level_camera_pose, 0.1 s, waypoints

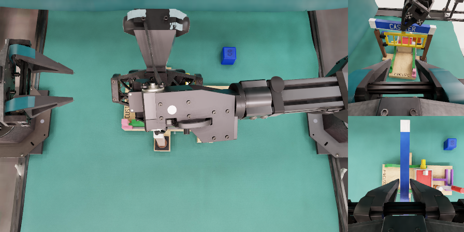R -33 452 170, -4 87 49, 100 4 2, 17. L -207 425 155, 93 36 8, 8 0 -100, 49. Camera 673, 0 98 22, 100 0 0
R492613293496587549600504502017 L448606289593536508508500400049

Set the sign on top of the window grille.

R492613293496587549600504502000 L448606289593535508509500400049
